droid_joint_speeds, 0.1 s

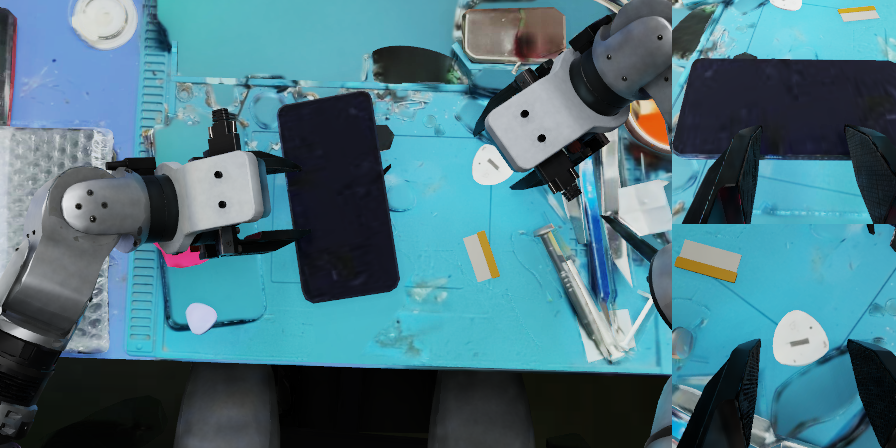R joints -58 -31 46 69 2 -46 87, 251 -121 17, -33 49 -80, 83 56 0, 48. L joints -12 39 -20 -10 -5 17 -61, 212 45 36, 11 -81 -58, -99 -14 2, 46. Camera 146 1 715, 7 2 -100, 0 -100 -2

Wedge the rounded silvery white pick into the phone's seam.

[-0.05, 0.13, 0.01, 0.40, -0.07, -0.26, -0.09, 0.42, 0.00, 0.00, 0.00, 0.00, 0.00, 0.00, 0.00, 0.45]
